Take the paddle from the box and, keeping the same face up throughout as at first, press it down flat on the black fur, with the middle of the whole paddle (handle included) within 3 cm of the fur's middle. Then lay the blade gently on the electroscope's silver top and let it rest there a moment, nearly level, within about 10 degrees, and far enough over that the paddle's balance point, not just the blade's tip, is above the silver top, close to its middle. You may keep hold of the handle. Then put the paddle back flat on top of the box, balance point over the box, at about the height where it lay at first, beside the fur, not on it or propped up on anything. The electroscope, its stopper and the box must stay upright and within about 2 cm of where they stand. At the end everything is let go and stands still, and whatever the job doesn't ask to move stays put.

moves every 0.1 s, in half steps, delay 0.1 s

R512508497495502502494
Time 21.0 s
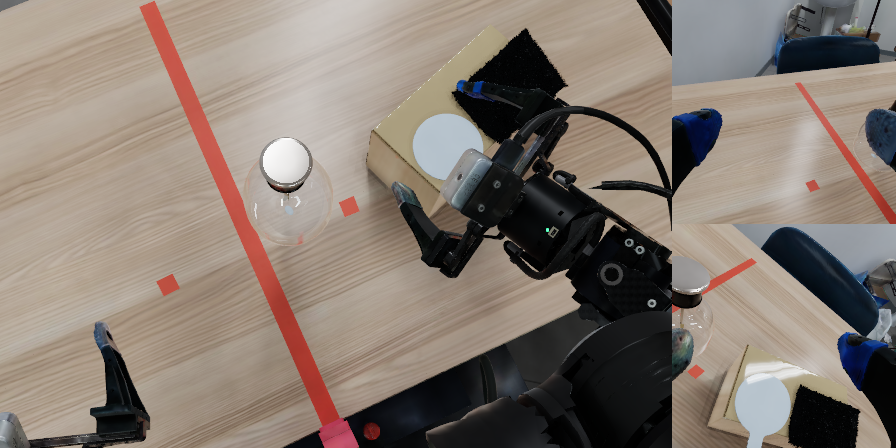C575 R519667316433531568553456572093e586637239 L442663276492511599600496509093e457637176

R525520493487506505494
R543536491477510507486
R556544488472512509489
R565548487468516508483
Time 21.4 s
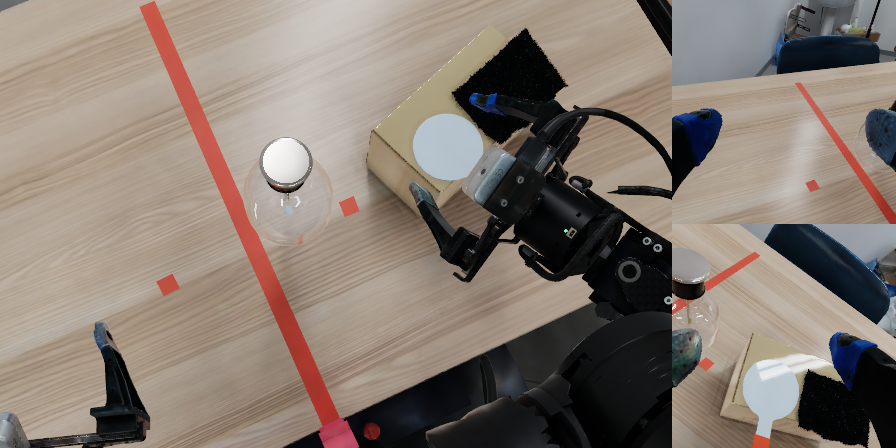C575 R524670315434534567558467574079e587635237 L442663276492511599600496509093e457637176

R564548484470516509487
R542534488481510504493
R537530490483508503488
R535526491482508505488
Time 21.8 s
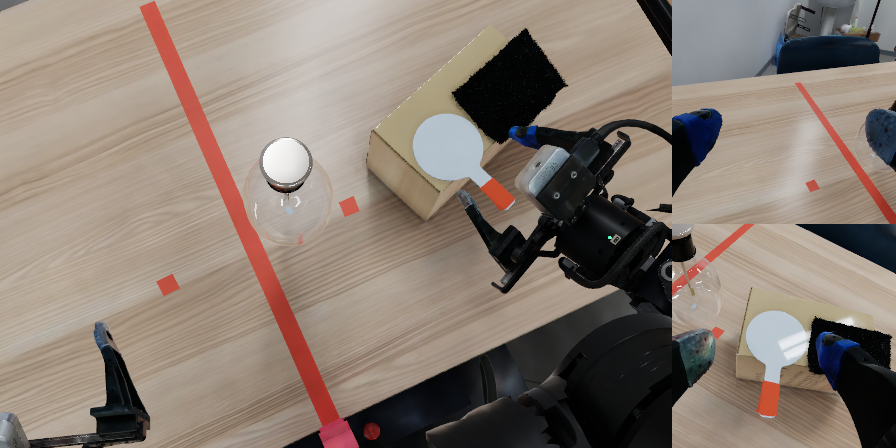C575 R534677313437541566565483574062e587632234 L442663276492511599600496509093e457637176

R536528492483508503494
R530524491486506502500
R519516496491504500500
R515512496493502501492
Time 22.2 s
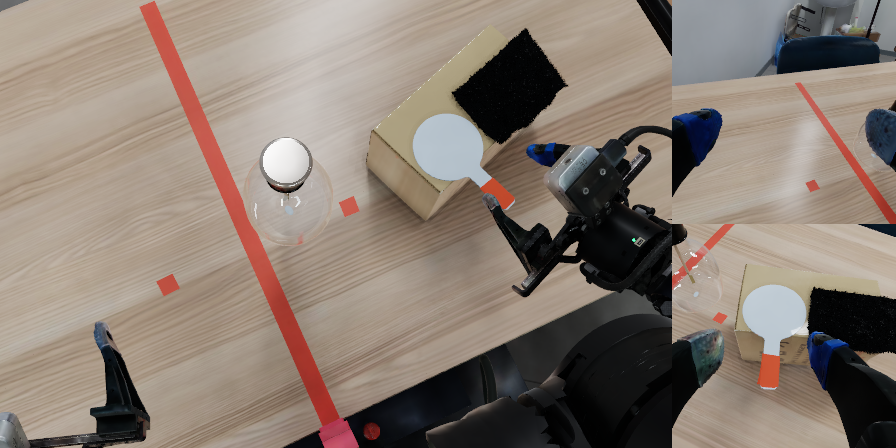C575 R539681312438545564569493572053e588631234 L442663276492511599600496509093e457637176

R513512495493502501492
R518512495493504501500
R515512496493504501500
R515512496493504501500
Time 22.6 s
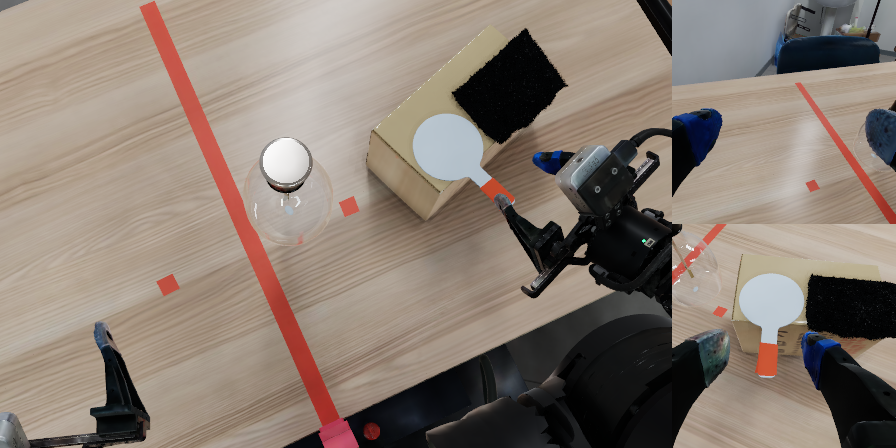C575 R541683311438547564570496571046e588631234 L442663276492511599600496509093e457637176

R515512496491502500500
R512510497494502499500
R508508497
R504506495
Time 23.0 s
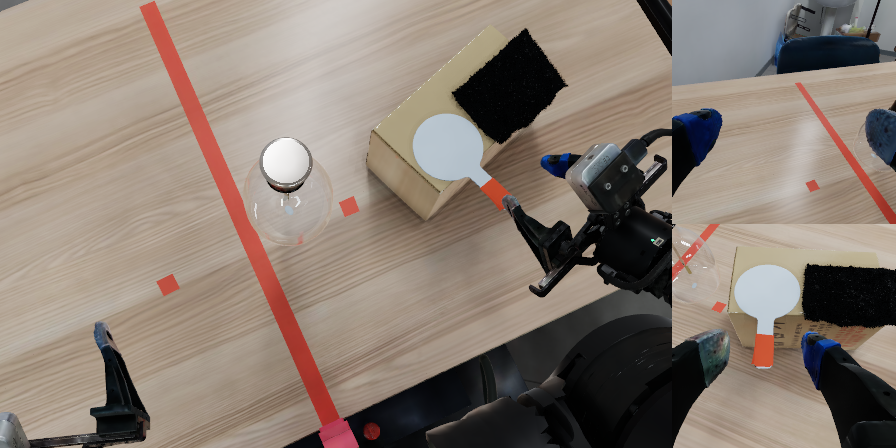C575 R543684311439548563572500570046e588631234 L442663276492511599600496509093e457637176

R503504497
R503504497
R502504496
R502504496
R503504497
R503504497
R502504496
R503504497
R503504497
R502504496
R503504497
R496520500
R490534502
R482548507498498499491
R480552511500500500491
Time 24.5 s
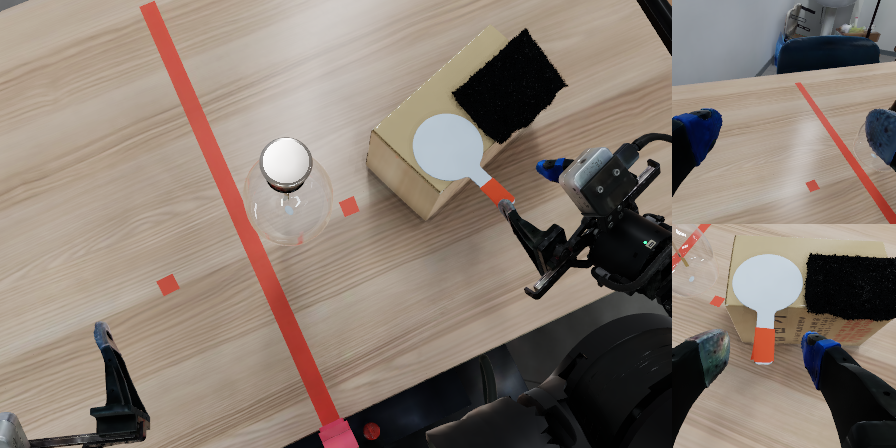C575 R542688311439549562572500570043e587633235 L442663276492511599600496509093e457637176

R485536509500500500495
R490528509
R492530508
R494522504
